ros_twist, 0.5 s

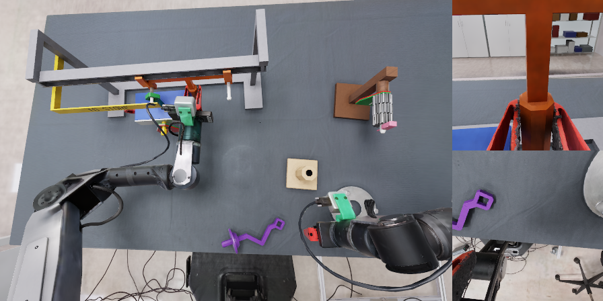R 177 -221 153, -13 7 -99, 5 -100 -7, 98. L 547 110 192, 100 -7 -6, -8 -100 -4, 24. Camera 304 -8 717, 15 7 -99, -2 -100 -7

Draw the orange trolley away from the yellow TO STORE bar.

right_twist: {linear: {x: 0.000, y: 0.000, z: 0.000}, angular: {x: 0.00, y: 0.00, z: 0.00}}
right_gripper: {position: 0.098}
left_twist: {linear: {x: 0.000, y: -0.031, z: 0.000}, angular: {x: 0.00, y: 0.00, z: -0.02}}
left_gripper: {position: 0.023}
